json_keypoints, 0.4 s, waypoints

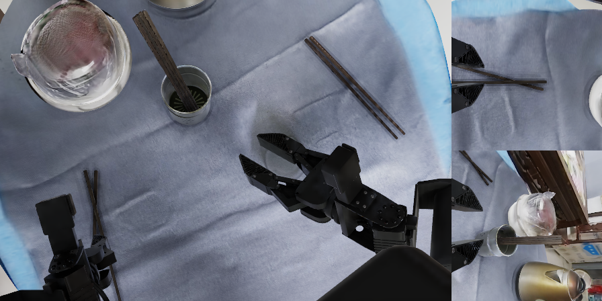R 341 -111 188, 83 34 -44, 30 -94 -16, 40. L 363 193 91, 36 -10 -93, -26 -97 0, 23. Camera 169 51 1253, 18 -11 -98, -52 -85 0
{"right": {"points": [241.7, -152.2, 240.1, 332.4, -83.0, 192.5, 350.5, -139.2, 182.8]}, "left": {"points": [319.9, 204.8, 202.5, 357.7, 172.3, 91.3, 368.9, 213.6, 91.3]}}

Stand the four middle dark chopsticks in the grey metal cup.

{"done": true}
